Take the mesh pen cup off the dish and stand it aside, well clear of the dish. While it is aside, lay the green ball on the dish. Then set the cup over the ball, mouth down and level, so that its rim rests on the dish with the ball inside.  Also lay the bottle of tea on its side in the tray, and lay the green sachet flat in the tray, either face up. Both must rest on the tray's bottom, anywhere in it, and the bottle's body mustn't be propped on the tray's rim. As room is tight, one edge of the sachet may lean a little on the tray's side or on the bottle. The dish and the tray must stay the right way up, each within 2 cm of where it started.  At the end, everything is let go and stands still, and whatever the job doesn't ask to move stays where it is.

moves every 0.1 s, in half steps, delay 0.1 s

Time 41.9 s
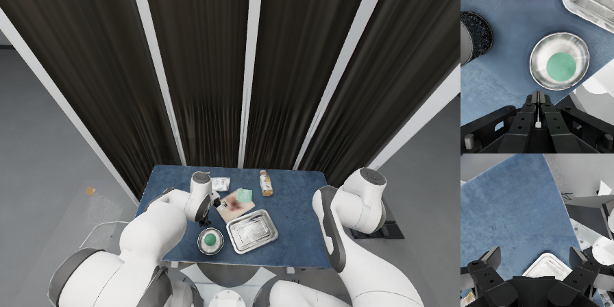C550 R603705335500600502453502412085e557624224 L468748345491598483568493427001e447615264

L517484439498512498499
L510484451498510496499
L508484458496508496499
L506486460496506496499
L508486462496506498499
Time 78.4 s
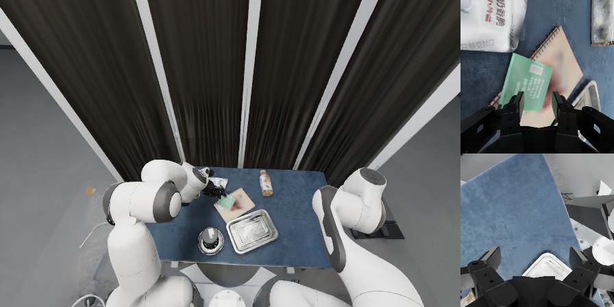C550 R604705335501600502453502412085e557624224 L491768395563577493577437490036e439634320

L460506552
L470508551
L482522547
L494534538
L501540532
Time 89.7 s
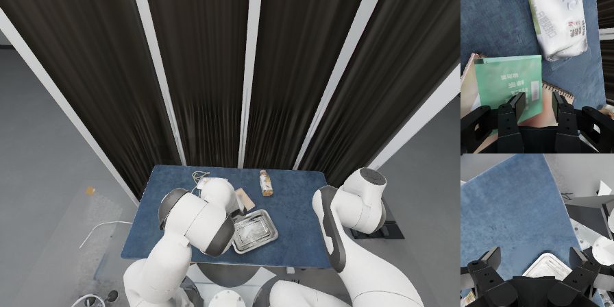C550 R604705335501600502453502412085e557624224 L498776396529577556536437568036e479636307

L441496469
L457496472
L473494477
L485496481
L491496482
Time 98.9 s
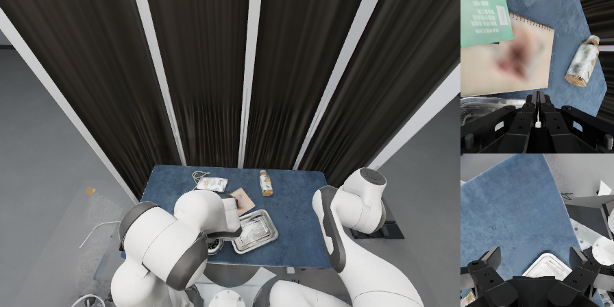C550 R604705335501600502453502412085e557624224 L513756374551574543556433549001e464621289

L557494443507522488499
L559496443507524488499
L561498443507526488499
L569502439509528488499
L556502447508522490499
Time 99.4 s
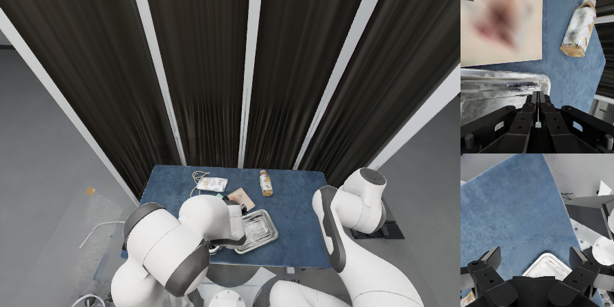C550 R604705335501600502453502412085e557624224 L525757364560571537559429539001e466621287

L550504452508522492499
L544504458508520492499
L540504462508520492499
L536504466506518492499
L531502473506516492499
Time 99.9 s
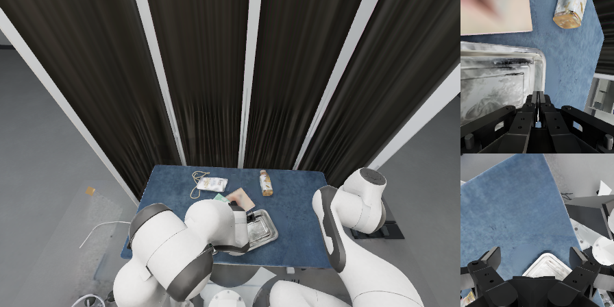C550 R604705335501600502453502412085e557624224 L535759357566569530562427530001e468622286

L523506479506512494499
L515508485506510494499
L512512489506506494499
L512514491504506494499
L512514491504504494499
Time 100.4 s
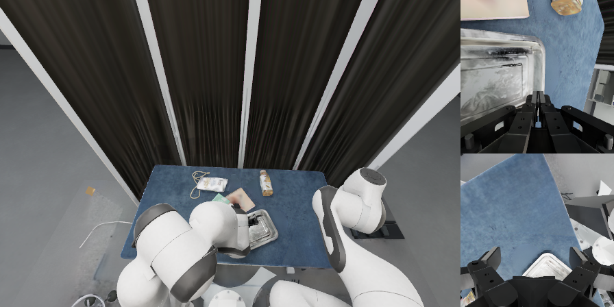C550 R604705335501600502453502412085e557624224 L538761354568568527562426526001e470622286

L514512491504502494499
L512506495506502496499
L512500497506502496499
L510496502506502494499
L510494504506502494499
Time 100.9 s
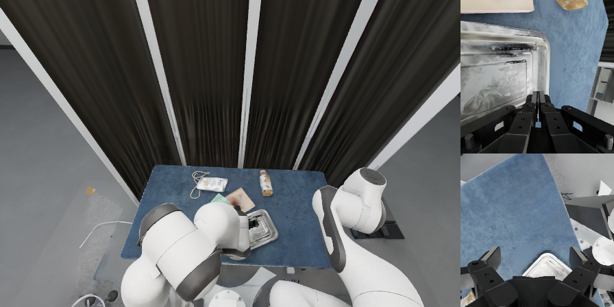C550 R604705335501600502453502412085e557624224 L539763352568568526563427526001e473623287

L508492504506500494499
L508492504506500494499
L506494502504500496499
L502496502
hold
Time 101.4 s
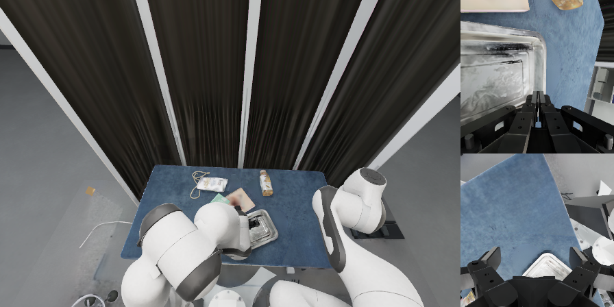C550 R604705335501600502453502412085e557624224 L540763353570566527562425525001e473624287

hold
hold
hold
hold
hold
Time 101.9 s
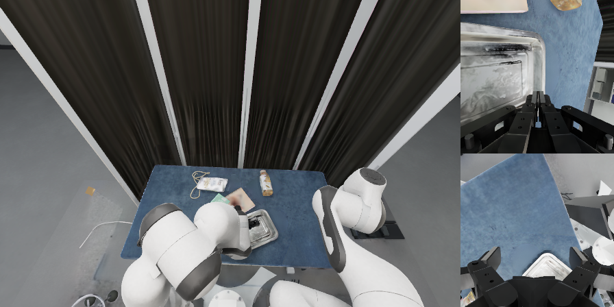C550 R604705335501600502453502412085e557624224 L540763353570566528561425524001e473624287

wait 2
L484498507500496500499
L469498517498490502499
L443498533496480502514
L424498546496474504507
L418496546494472506505
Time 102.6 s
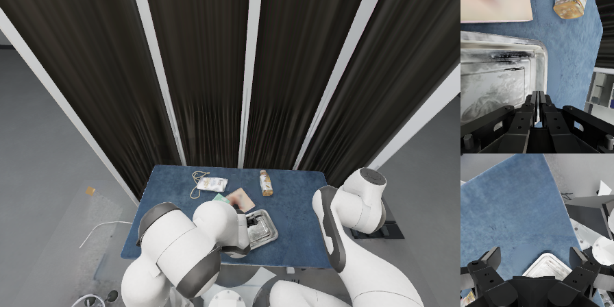C550 R604705335501600502453502412085e557624224 L537763355569566530560425527003e472624288

L412494548494470508504
L412492546492468508506
L410490546492466506500
L435488529492474504500
L433488529492474504506
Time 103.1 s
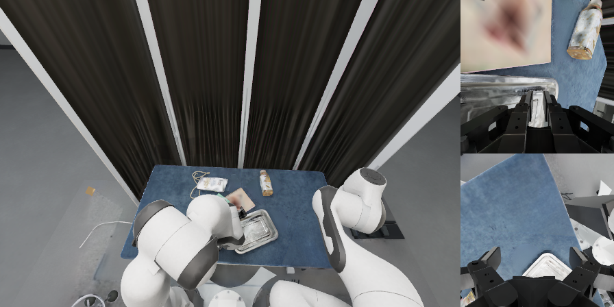C550 R604705335501600502453502412085e557624224 L521764366560569541557428539014e470623290

L429488531492472504506
L418488540490468506500
L435488531492474504500
L434488535492474504506
L432488541492472504506
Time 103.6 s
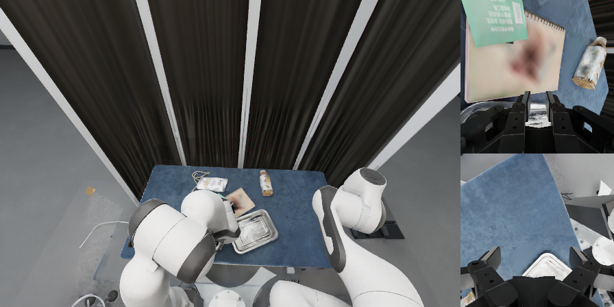C550 R604705335501600502453502412085e557624224 L509764373551572547552431550021e467623292

L422488548492468506500
L440488541494474506500
L442488541494474506505
L448492536494476506505
L448494534494476506500
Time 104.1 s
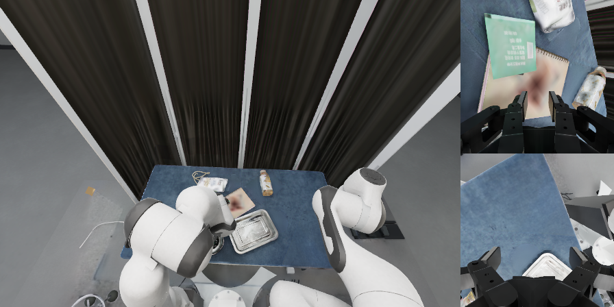C550 R604705335501600502453502412085e557624224 L497763380543574552546433558030e466623294

L452496534494478506500
L457498530494480506500
L467500524494484504500
L473502521494486504500
L475502519494488506500
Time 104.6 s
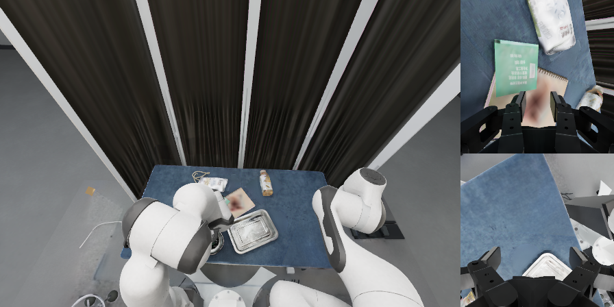C550 R604705335501600502453502412085e557624224 L491762384537575555541434563031e465623295

L475502519494488506500
L475502519494488506500
L475502519494488506500
L473502519496488506500
L479502517496490506500
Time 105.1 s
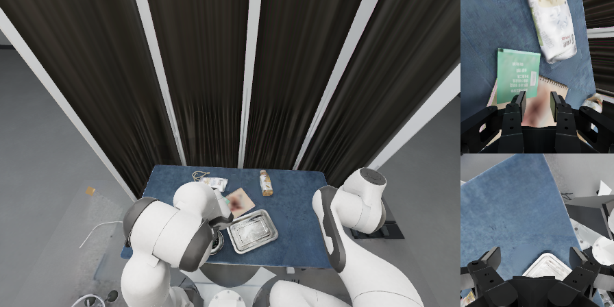C550 R604705335501600502453502412085e557624224 L488762386534576555538435566031e465623295

L483502513496492506500
L488500511496494504500
L490500508496494504500
L490500508496494504500
L490500508496494504500
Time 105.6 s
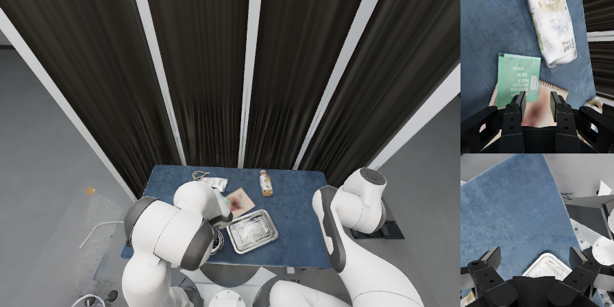C550 R604705335501600502453502412085e557624224 L486762387533576556538435566031e465624296

L492500508496496504500
L496500506
hold
hold
L502502496
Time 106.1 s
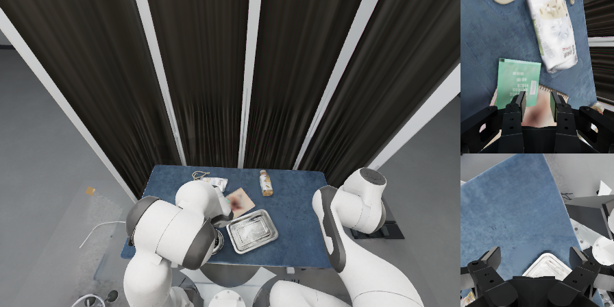C550 R604705335501600502453502412085e557624224 L485762388530578555537437568031e466624296

L502500496
L502500496
hold
hold
hold
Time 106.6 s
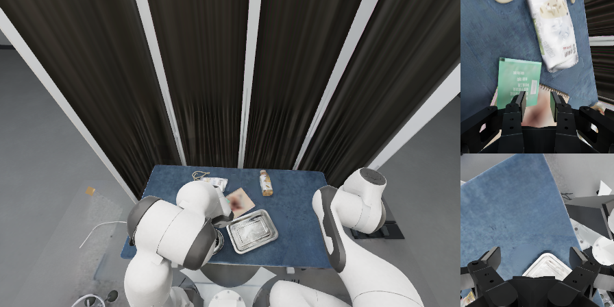C550 R604705335501600502453502412085e557624224 L485762388530578555537437568031e467624296

hold
L508502506500504500500
L517506513500510500500
L533512528500520498500
L550520544502528498500
L548530546502524496500
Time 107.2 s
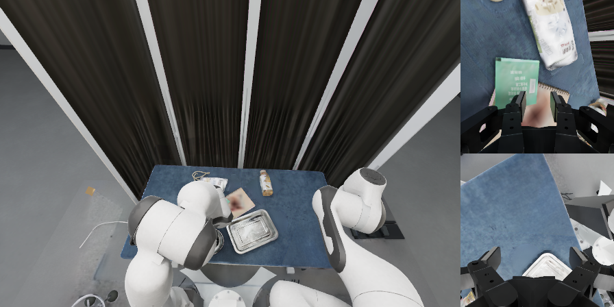C550 R604705335501600502453502412085e557624224 L487762389533578553542438566031e468625297

L538542540502518496500
L523552529500512498500
L515556519500506498500
L511542514
L509526512
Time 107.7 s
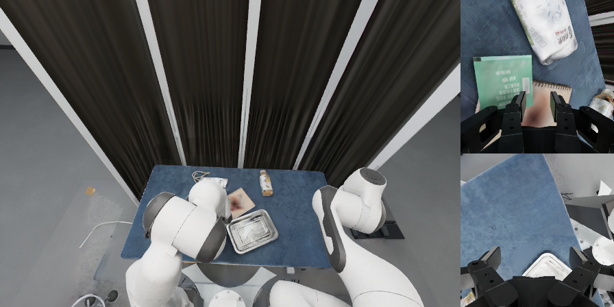C550 R604705335501600502453502412085e557624224 L492769394537579549549439562031e473629301

L509512512502500494500
L509504514502500492500
L509510512504500492500
L509518512502500492500
L504528510502500494500
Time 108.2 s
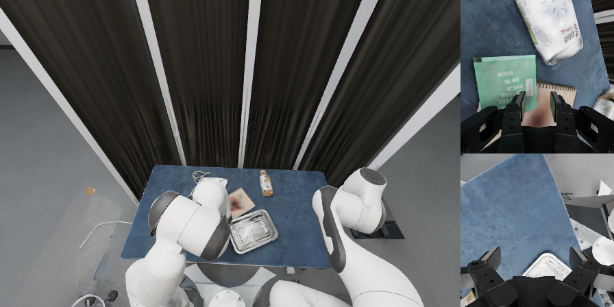C550 R604705335501600502453502412085e557624224 L492771394538579548549439562031e476631303

L504534508
L504528508
L504518508
L504510510
L506502510
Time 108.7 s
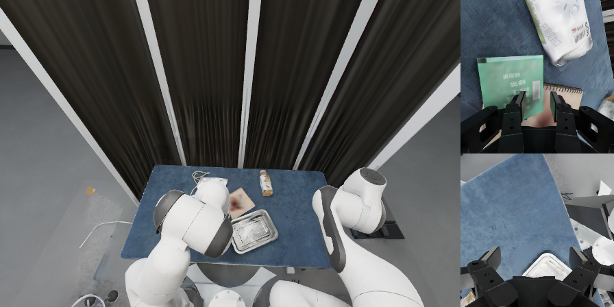C550 R604705335501600502453502412085e557624224 L492775394538579548549439562031e478634305

L504502508
L504502508
L500502498
L495502488
L491502476
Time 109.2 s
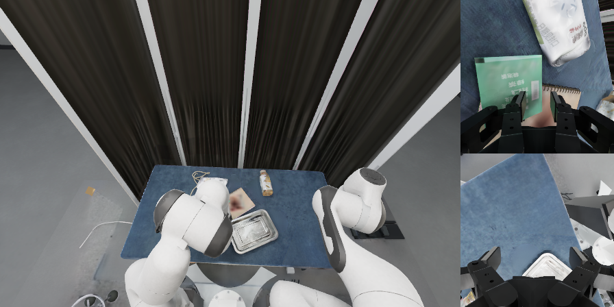C550 R604705335501600502453502412085e557624224 L493775395539578549548437561031e477634306

L488502464
L486502457
L484502449
L484500453
L488496459
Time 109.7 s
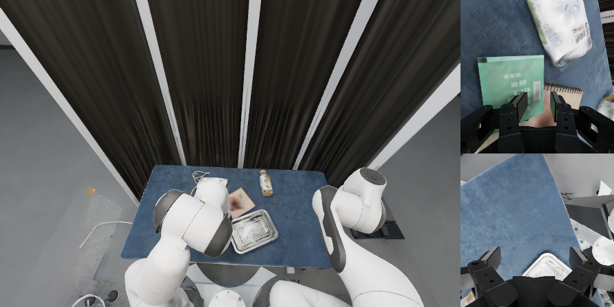C550 R604705335501600502453502412085e557624224 L492776393539577550548437561031e477634306

L490494464
L495492470
L495492472
L495494472
L497478476
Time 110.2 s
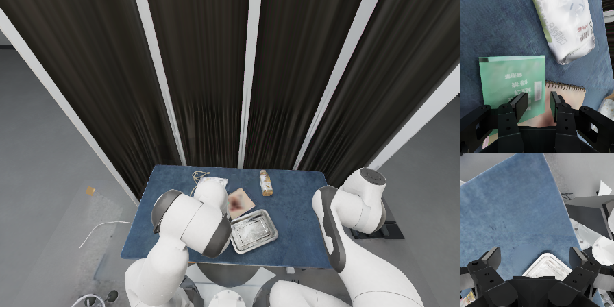C550 R604705335501600502453502412085e557624224 L491776391539578550548437561031e476633305

L499464482
L493446484
L485430485
L461442472
L442458457
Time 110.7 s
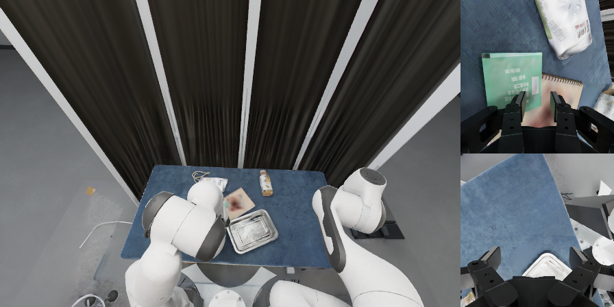C550 R604705335501600502453502412085e557624224 L489772387540577549548437561031e472629301

L448474460
L446486456
L452492462
L459494470
L471506483
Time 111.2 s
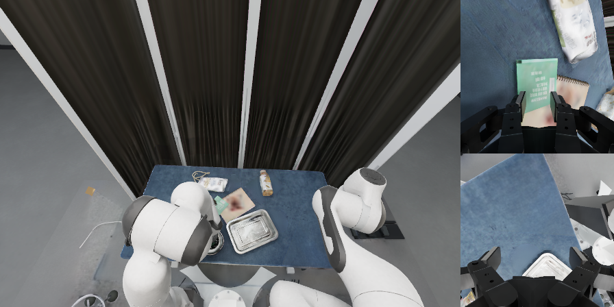C550 R604705335501600502453502412085e557624224 L479770379538578549548438562031e464624298

L482514495
L490518504
L492520510
L495524516
L495526518
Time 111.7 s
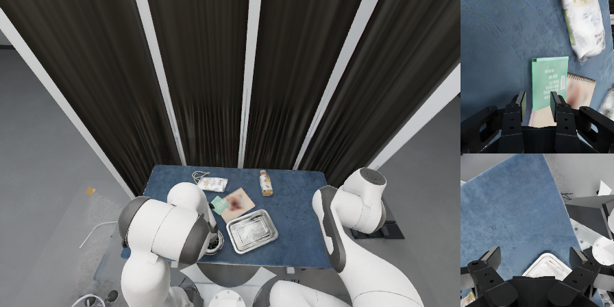C550 R604705335501600502453502412085e557624224 L477772375540578548548437561031e463624298

L495526520
L495528522
L495528524
L497522524
L497516526
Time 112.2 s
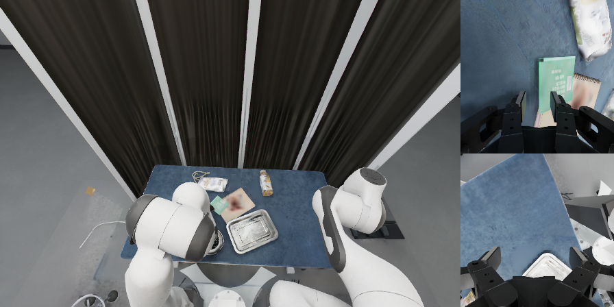C550 R604705335501600502453502412085e557624224 L477775374541578548548437561031e466625299

L497510528
L499506528
L499506528
L499506528
L499506524
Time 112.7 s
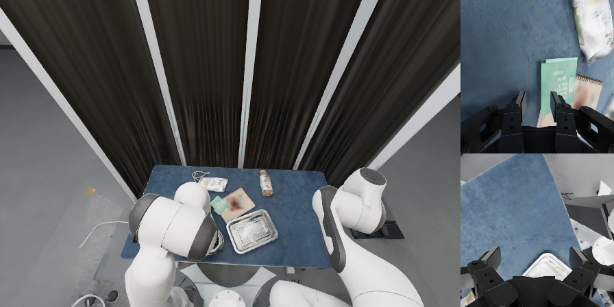C550 R604705335501600502453502412085e557624224 L476776375540578549548437561031e467626301

L501508516
L500506508
L500504502
hold
hold
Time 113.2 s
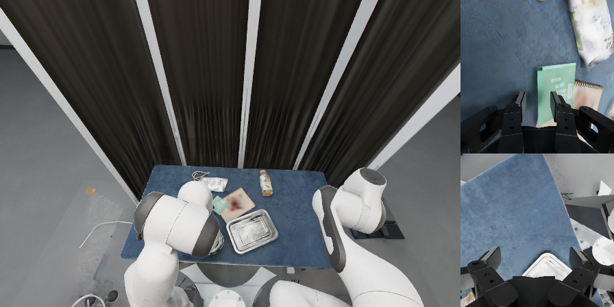C550 R604705335501600502453502412085e557624224 L476777378539578549549437561031e469628302

L502496498
L502496498
L502496498
L502496498
L502496498
L502496498
L502496498
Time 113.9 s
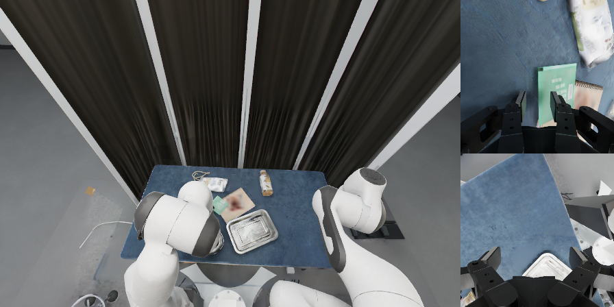C550 R604705335501600502453502412085e557624224 L476778378539578549548437561031e469628302

L502496498
L502496498
L502496498
L502496498
L500496496
L500498496
L500500496
L498500494
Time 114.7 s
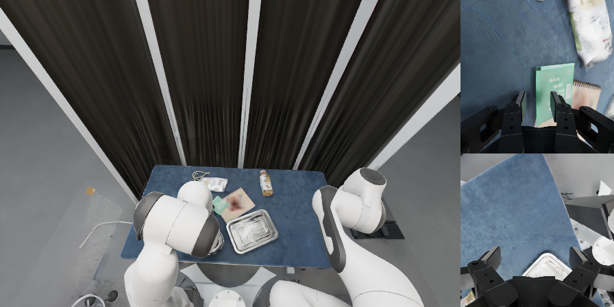C550 R604705335501600502453502412085e557624224 L476777378540577549548437561031e468628302

L498500494
L498500496
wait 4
L498504500
L496508502
L496512502
L494514504
L494518504
L492520506
L499520514
L505520520
L509518528
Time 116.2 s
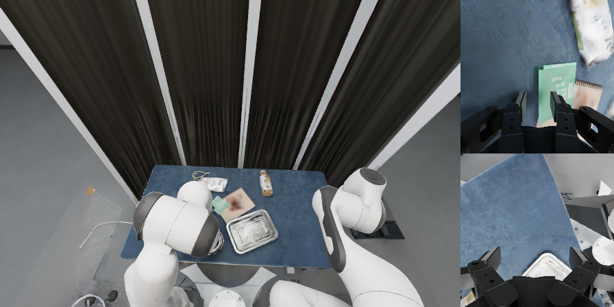C550 R604705335501600502453502412085e557624224 L476777377540578549548437561031e468628302

L513518531
L514518533
L514520533
L511522532
L511522532
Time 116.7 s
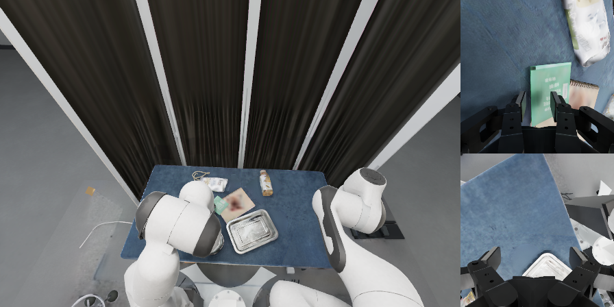C550 R604705335501600502453502412085e557624224 L478777380540577550548436560031e469628303

L507522526
L503520522
L499520518
L499520516
L499518514
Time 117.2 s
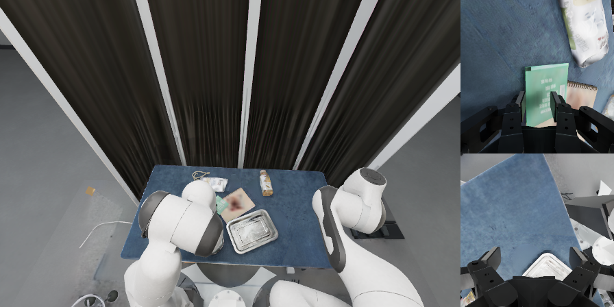C550 R604705335501600502453502412085e557624224 L480777382541577550547436560031e471629304

L499518514
L499518512
L498514510
L498510506
L498502502
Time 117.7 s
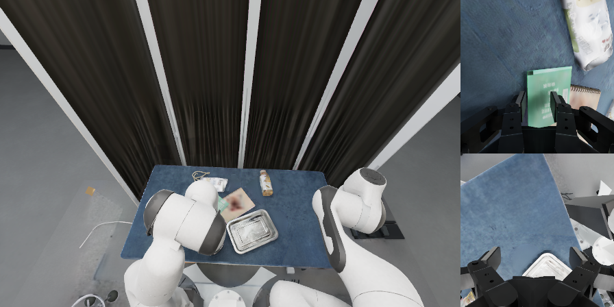C550 R604705335501600502453502412085e557624224 L480780383540578549548437561031e473631305

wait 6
L500500500
L500502500
L500504500
L500506500
L502506504
L504506506
L504506506
L504504504
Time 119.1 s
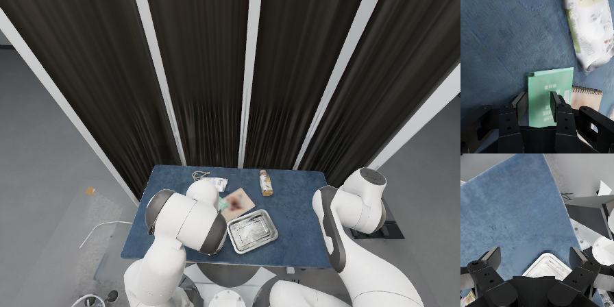C550 R604705335501600502453502412085e557624224 L480780384539578549548437561031e473632306

L502504502
hold
hold
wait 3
L504500504
L506500506
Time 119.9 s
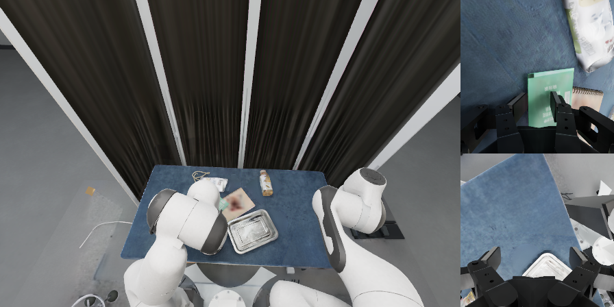C550 R604705335501600502453502412085e557624224 L480781384539578549548437561031e474632306

L508498508
L510498510
L508498508
L506500506
L504500504
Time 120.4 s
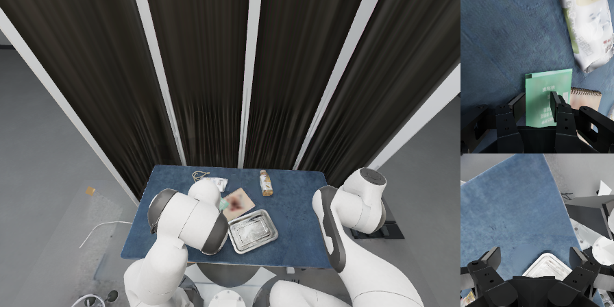C550 R604705335501600502453502412085e557624224 L481781385540578549548437561031e474633306

hold
hold
hold
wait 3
L506492504500498500469
L510488510500498500469
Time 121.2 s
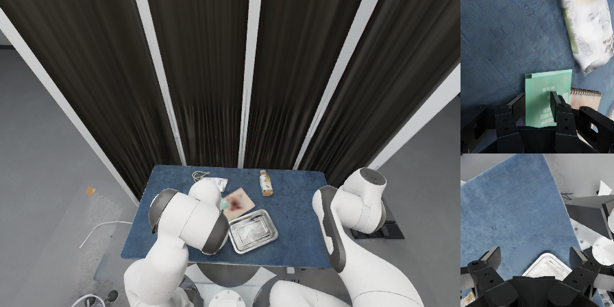C550 R604705335501600502453502412085e557624224 L481781386540578549548437561030e475633307

L513482513500498502472
L513478515500498502479
L510472510498500504481
L508466506498500504482
L506454500496500504483
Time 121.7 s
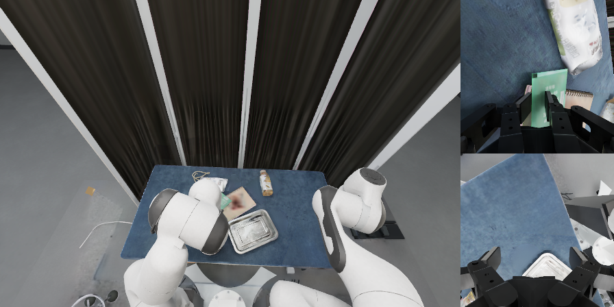C550 R604705335501600502453502412085e557624224 L484778390540576551546435560017e474632306

L504446494496502504484
L504432492494502506487
L504424492494502506489
L506422492496502506490
L506422492496502504491
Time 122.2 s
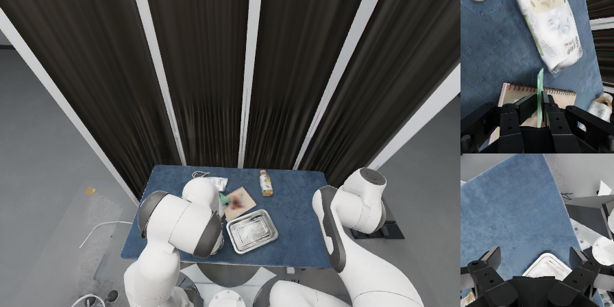C550 R604705335501600502453502412085e557624224 L486769394540576551546435561009e470629303

L503444486498502502493
L501462484498502502493
L497476482498502502493
L495486480
L495488480
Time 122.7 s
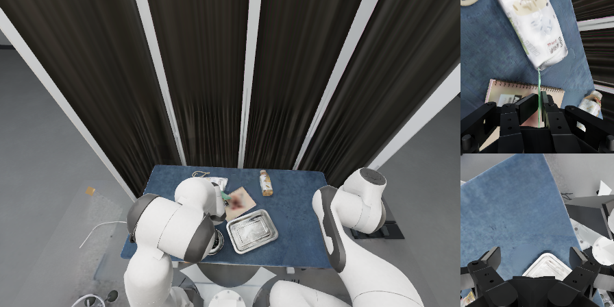C550 R604705335501600502453502412085e557624224 L487761395540577550547436561007e466625299

L493488480
L495488480
L497490484
L499492488
L498496494
